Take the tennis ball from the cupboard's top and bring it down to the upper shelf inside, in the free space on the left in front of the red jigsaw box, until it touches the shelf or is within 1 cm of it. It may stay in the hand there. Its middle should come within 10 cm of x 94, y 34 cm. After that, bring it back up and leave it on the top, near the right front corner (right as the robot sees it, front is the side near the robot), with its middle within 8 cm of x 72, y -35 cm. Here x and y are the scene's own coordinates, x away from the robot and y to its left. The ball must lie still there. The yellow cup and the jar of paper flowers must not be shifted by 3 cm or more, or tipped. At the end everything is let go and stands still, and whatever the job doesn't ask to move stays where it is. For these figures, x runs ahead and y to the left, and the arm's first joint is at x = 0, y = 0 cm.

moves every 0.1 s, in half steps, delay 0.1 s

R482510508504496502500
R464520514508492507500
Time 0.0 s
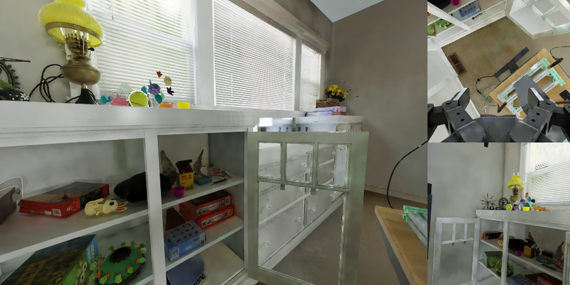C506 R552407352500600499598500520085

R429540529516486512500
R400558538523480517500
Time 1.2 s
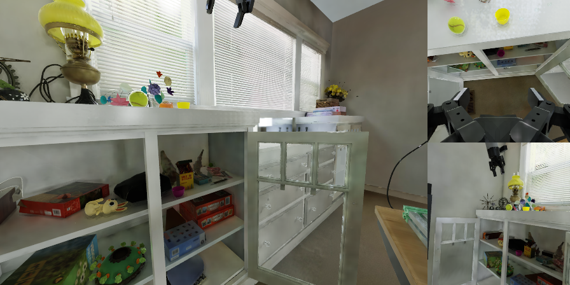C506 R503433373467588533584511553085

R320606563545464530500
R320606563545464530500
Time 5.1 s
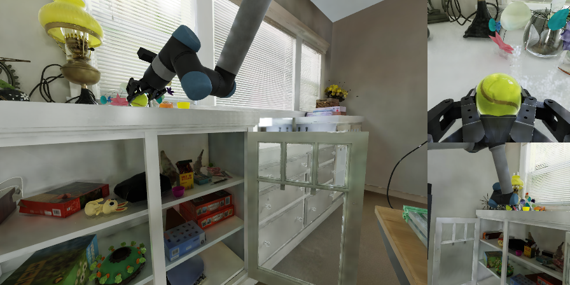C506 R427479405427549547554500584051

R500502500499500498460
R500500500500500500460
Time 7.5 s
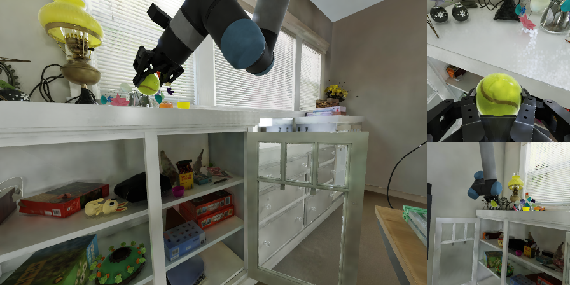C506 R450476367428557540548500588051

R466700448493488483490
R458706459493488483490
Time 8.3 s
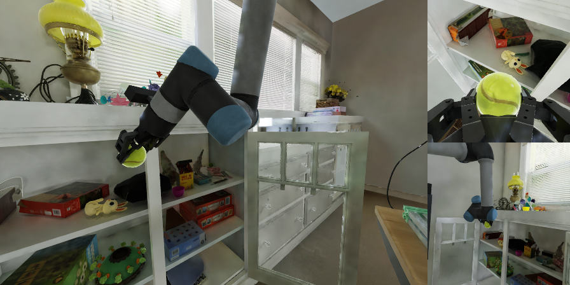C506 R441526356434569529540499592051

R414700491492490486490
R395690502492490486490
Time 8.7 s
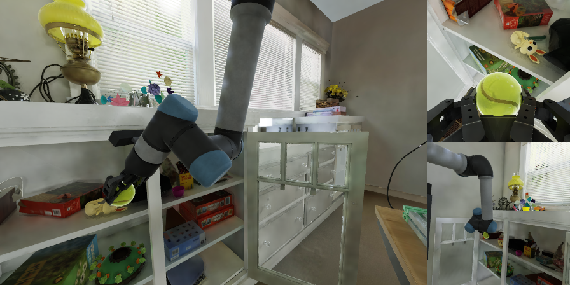C506 R432551354437574524536500593051

R326594562497494495490
R313562576
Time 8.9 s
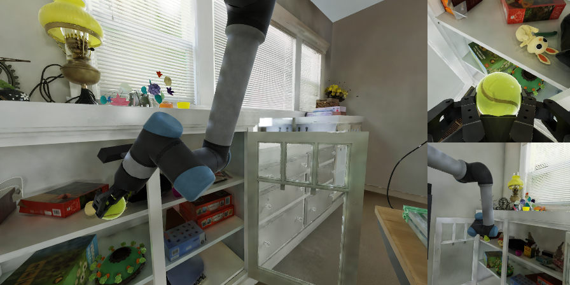C506 R423560357438576522535500594051

R316540581
R323526582
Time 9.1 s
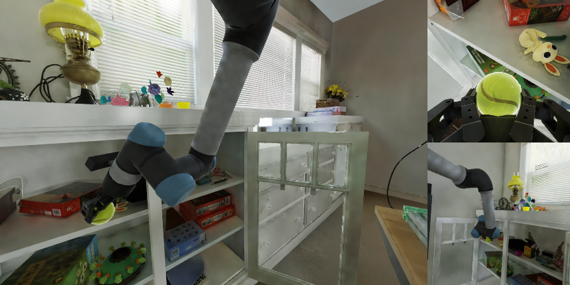C506 R412565361439576521534500594051

R355534569
R385548554
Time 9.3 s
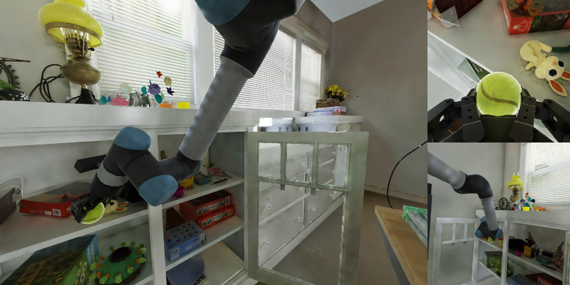C506 R401567366439576521533501594051

R424550536
R455550521
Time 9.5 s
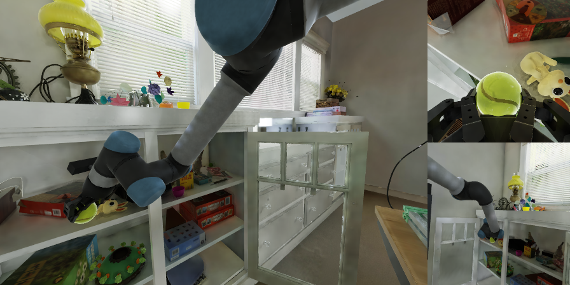C506 R394570370439576521533501594051

R475540509
R489532504
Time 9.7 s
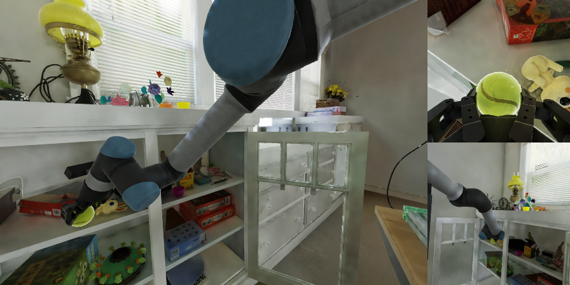C506 R391573372439576521533501594051

R494520501
R496512500
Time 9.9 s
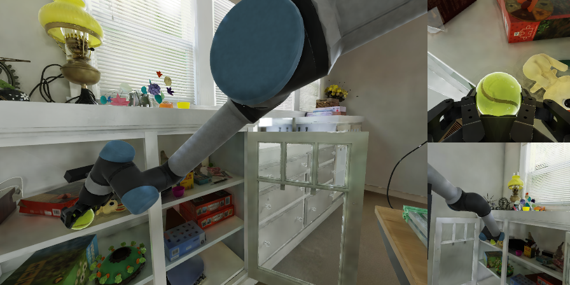C506 R390575372439576521533501594051

R497504499
hold
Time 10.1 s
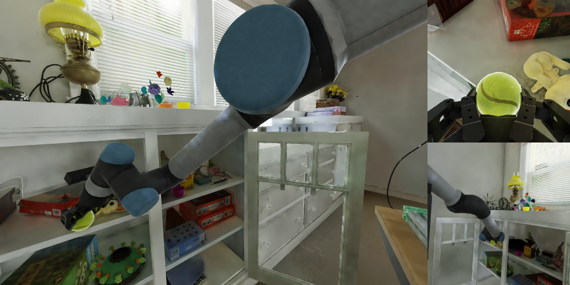C506 R390576372439576521533501594051

hold
hold
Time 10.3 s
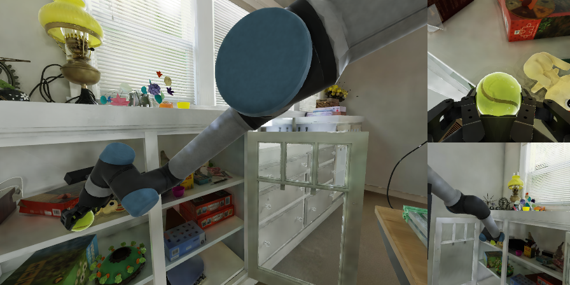C506 R390576372439576521533501594051

hold
R504482495
R509464492
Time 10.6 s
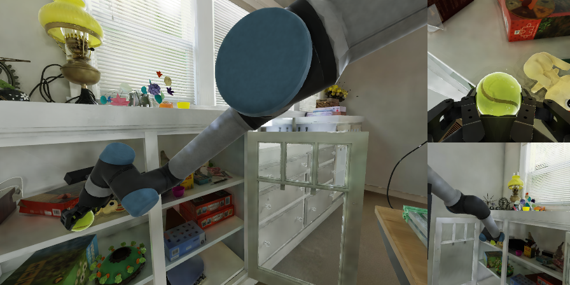C506 R390576372439576521533501594051

R534442483
R554422474500502500490
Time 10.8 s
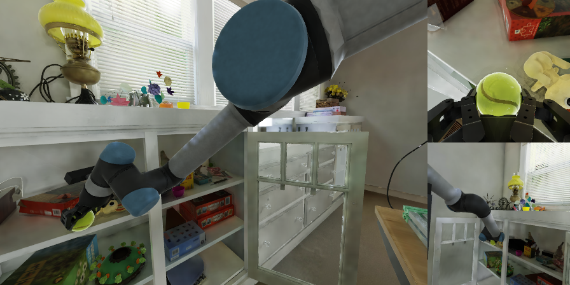C506 R390576371439577521533501594051

R598426458
R636434444501504502490
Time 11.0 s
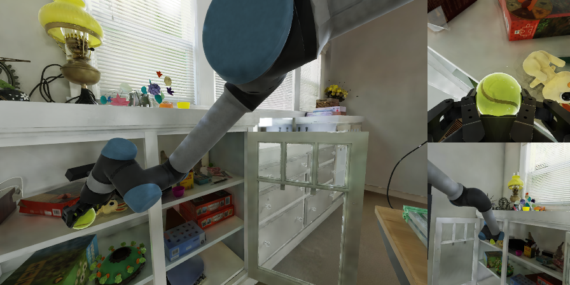C506 R393573370439577521533501594051

R669446434501506502490
R691454431501508502490
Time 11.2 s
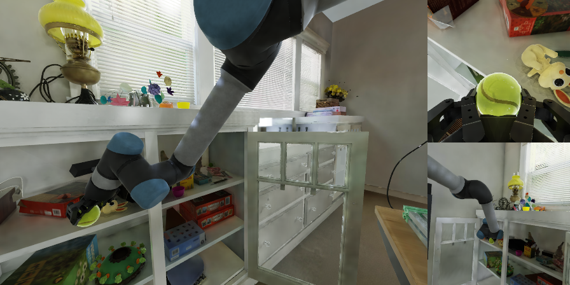C506 R401569367440577521534501594051

R702442443502510503490
R707428456505512504490
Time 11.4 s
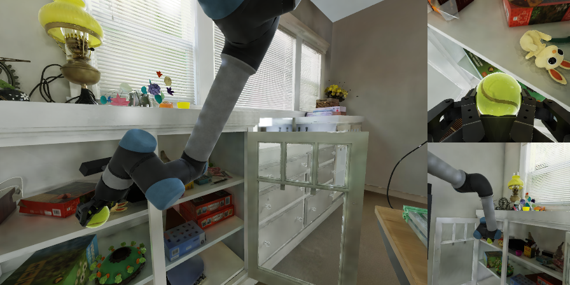C506 R412568362440577522535501594051

R700400483507514508490
R692376506508516509490
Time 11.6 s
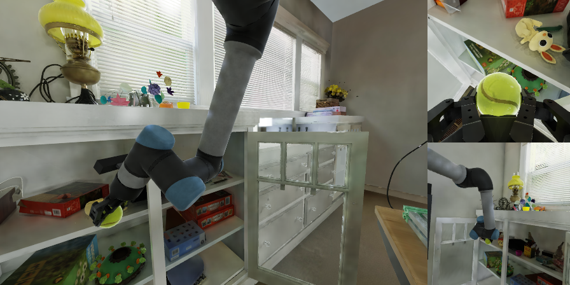C506 R424565358440577523537501593051

R675354532509518511490
R660338552508520514490
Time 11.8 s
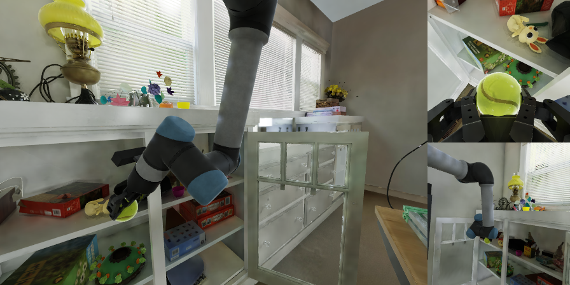C506 R436558358440575526539500592051

R645326569509520516490
R633318581511520515490
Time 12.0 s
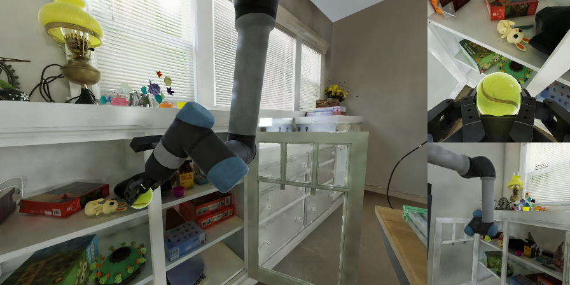C506 R446550360439574529543500590051

R626314587512520516490
R621312592512520516490
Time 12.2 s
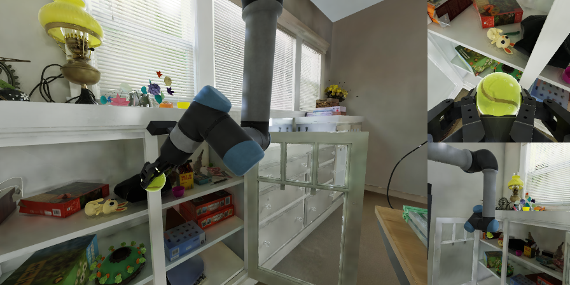C506 R455539364438571533546499589051

R620310593512520516490
R620310593512520516490
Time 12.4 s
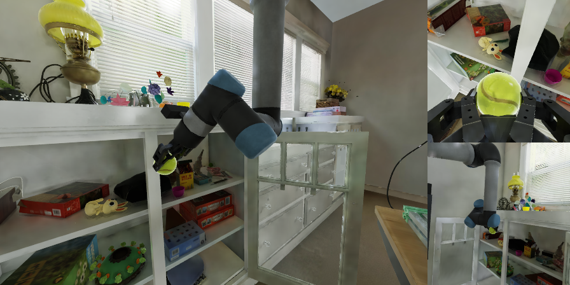C506 R462529369437569537550499587051

R620310593512520516490
R620310593512520516490
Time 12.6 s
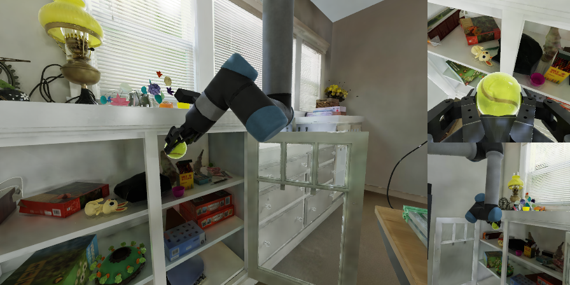C506 R469518375437566541553499585051

R621312595512520516490
R621312595512520516490
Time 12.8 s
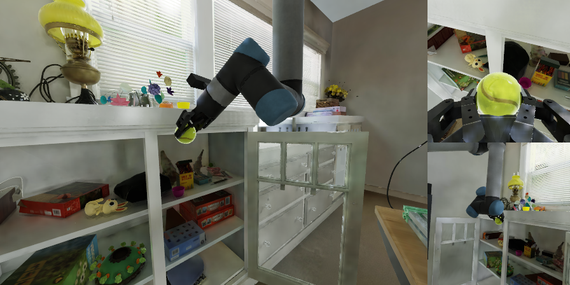C506 R476507380436563545557499582051

R620316602511522515490
R619320607511522515490
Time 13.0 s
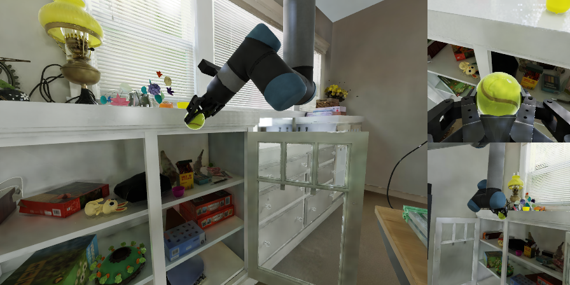C506 R483496386436560549560499580051

R617334625511522515490
R616344639510522513490
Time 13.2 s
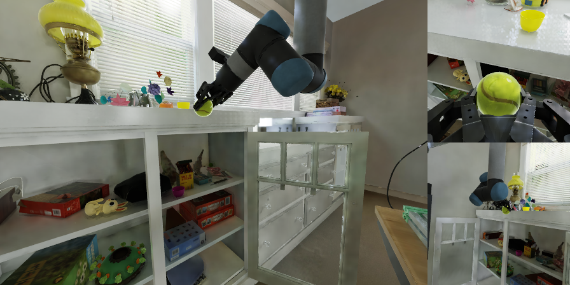C506 R490486392437557553564499577051

R610366658509522511490
R606384674508524509490
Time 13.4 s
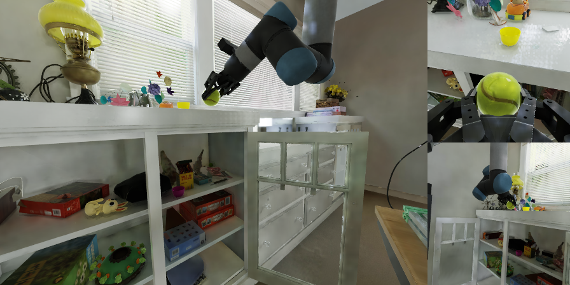C506 R497477400438554556567500574051

R595408692507524508490
R588428703506524506490
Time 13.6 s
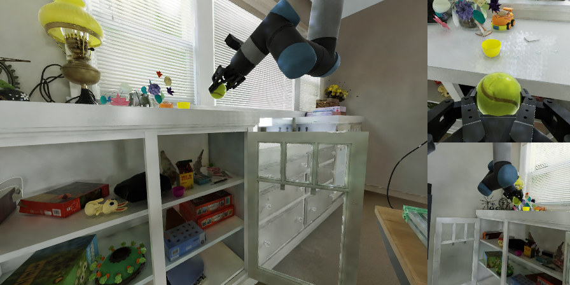C506 R503470410439552560570500571051

R577448716505522504490
R569464723504522502490
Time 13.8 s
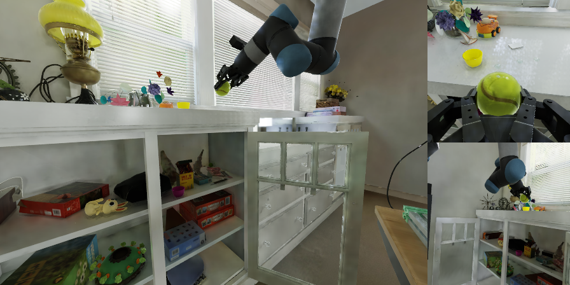C506 R508466422442551563574500568051

R565476728501522502490
R561484730501522502490
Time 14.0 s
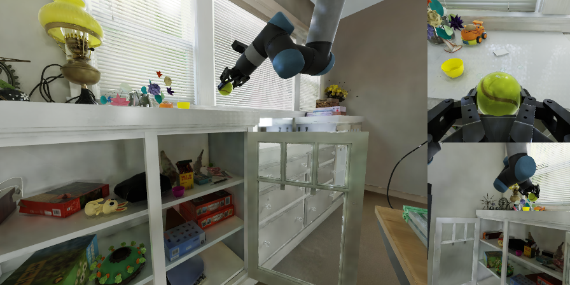C506 R512463435444550566577500564051

R560492728500520500490
R559496726500520500490
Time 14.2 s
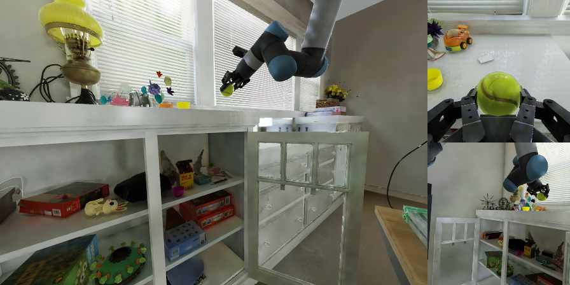C506 R515463448447550568579500561051

R552524701500518500490
R547550676500516500490
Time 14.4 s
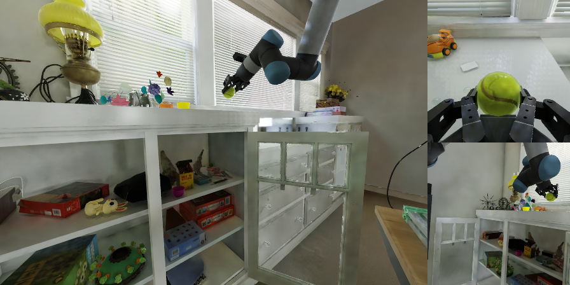C506 R518463462450550570582500558051

R534570625500512500490
R527584584501508502490
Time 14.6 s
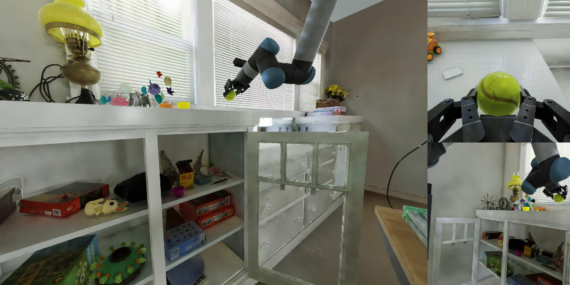C506 R521465472452550572583500555051

R519574549503506501490
R513562527
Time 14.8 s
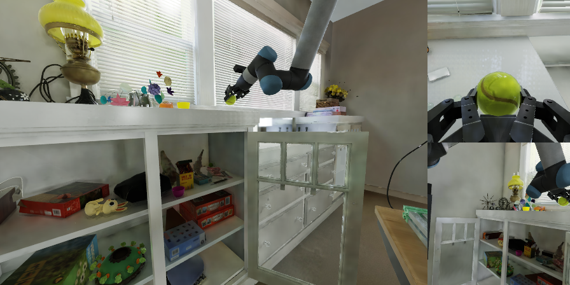C506 R522470478453550573584501554051

R509546516
R508534509
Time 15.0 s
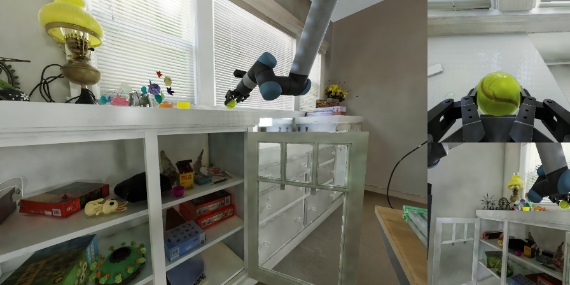C506 R522475480454550573585500553051

R507522508
R507512505
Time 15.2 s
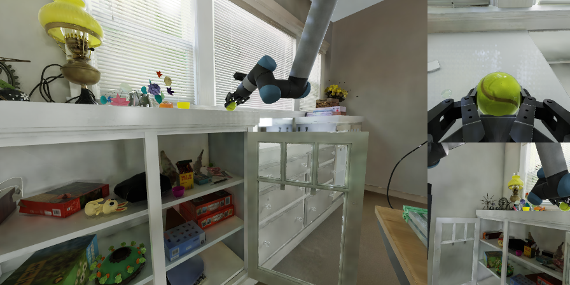C506 R522477480454550573585500553051

R507504505
R507498505
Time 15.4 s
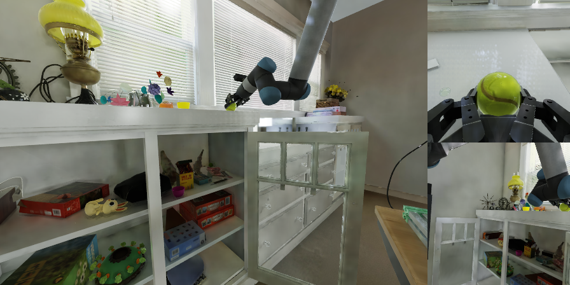C506 R522478480454550573585500553051

R507498505
R507498505
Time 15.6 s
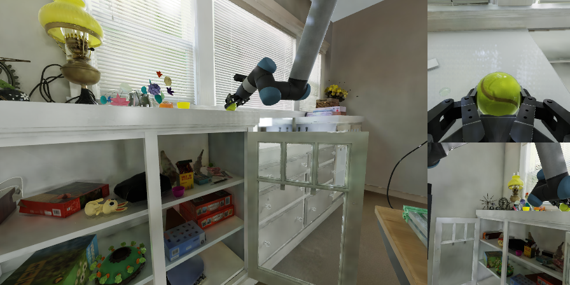C506 R523479480454550574585500553051

R507498505
R506498506
R505498504
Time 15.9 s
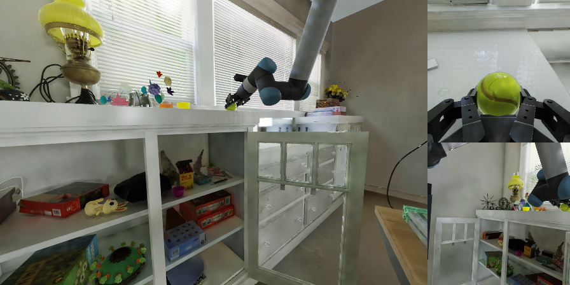C506 R523478480454550574585500553051

hold
hold
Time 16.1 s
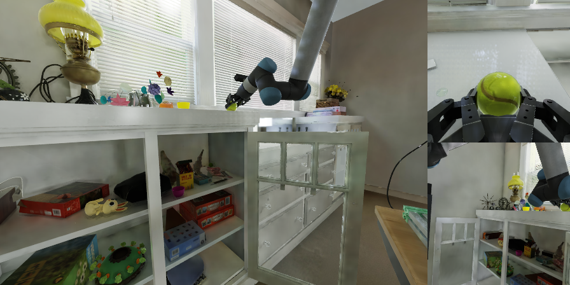C506 R523478481454549574585500552051

hold
hold
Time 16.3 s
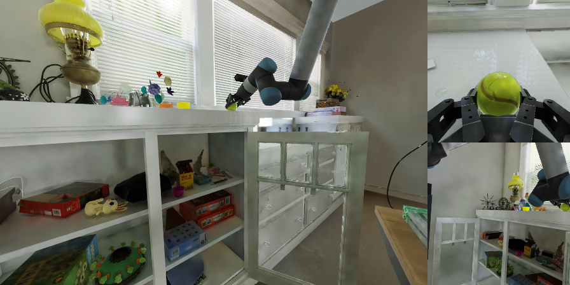C506 R524478481454549574585500552051

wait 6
R497498499500500500534
R497498499498500501534
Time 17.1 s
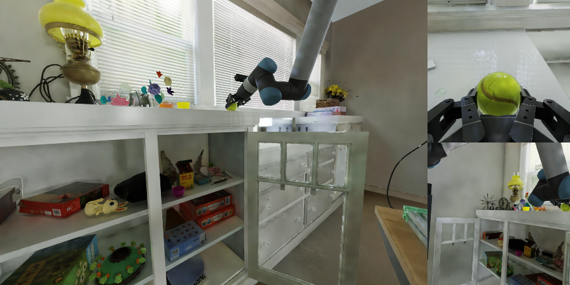C506 R524478481454549574585500552051

R497498499498500501534
R497496499500500500534
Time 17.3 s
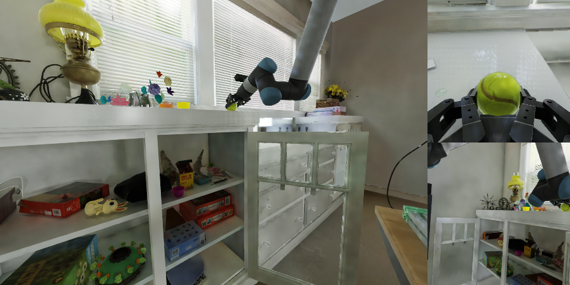C506 R524478481454550574585500552053

R497496499500500500531
R497494499500500500516
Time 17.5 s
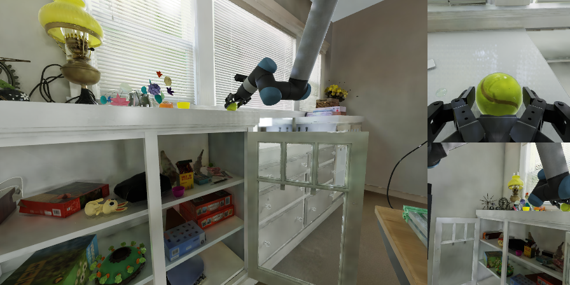C506 R524478481454550574585500552077

R506484487
R514476476
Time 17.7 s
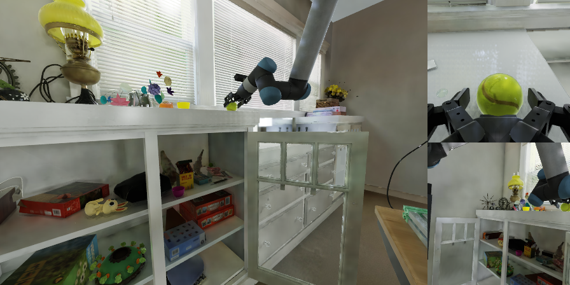C506 R523478481454550574585500552085

R528458456
R539442439
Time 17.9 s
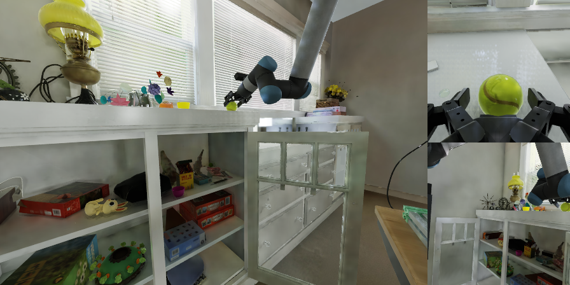C506 R524477479454550574585501552085

R550430426
R557422417
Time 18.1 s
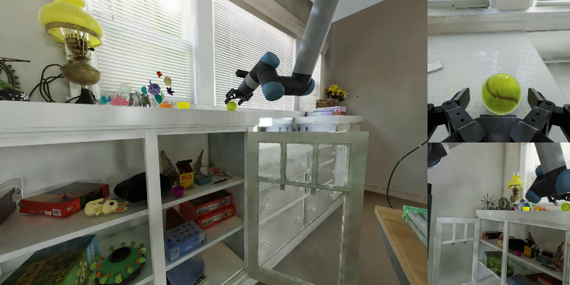C506 R525473476454550574585501552085

R553428424
R549436433
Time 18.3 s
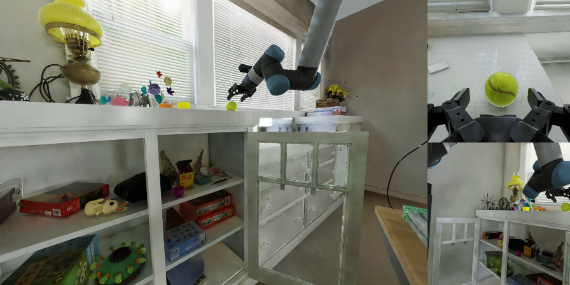C506 R528469471454550574585501552085

R535456452
R524472470
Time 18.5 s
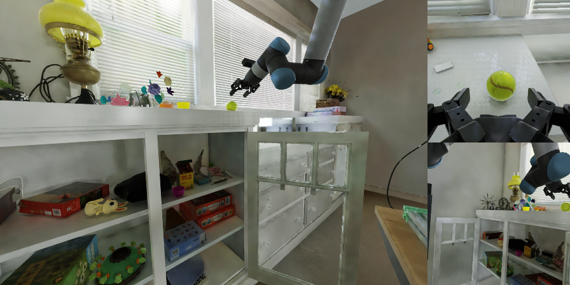C506 R531465467454550574585501552085

R516486484
R510494494
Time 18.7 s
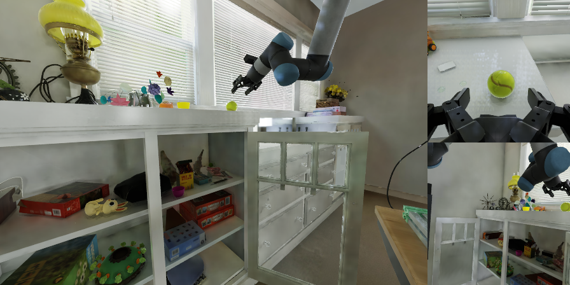C506 R532463465454550574585501552085

R508498498
R507500501
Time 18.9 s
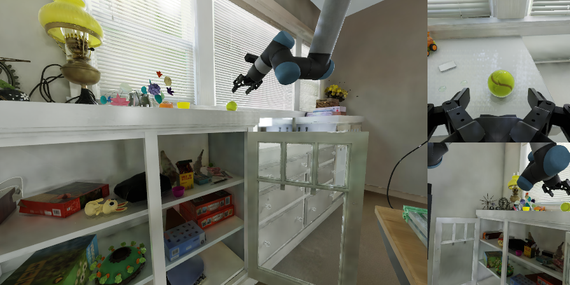C506 R533462464454550574585501552085

R505500502
hold
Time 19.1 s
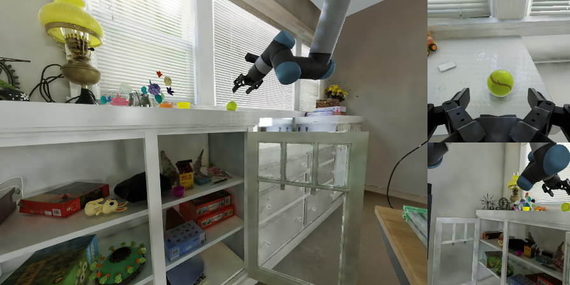C506 R533462464454550574585501552085

hold
hold
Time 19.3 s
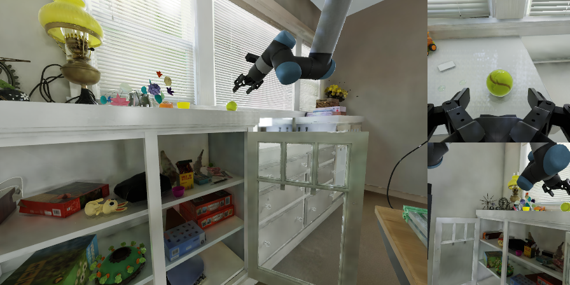C506 R534462464454550574585500552085

hold
hold
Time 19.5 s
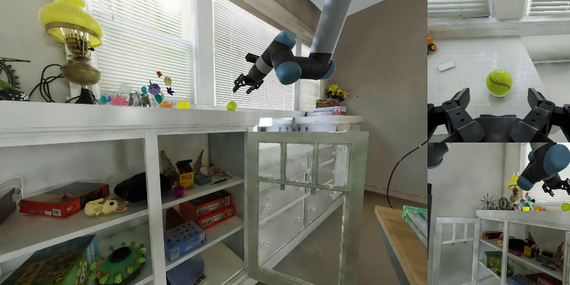C506 R534462464454550574585500552085

hold
hold
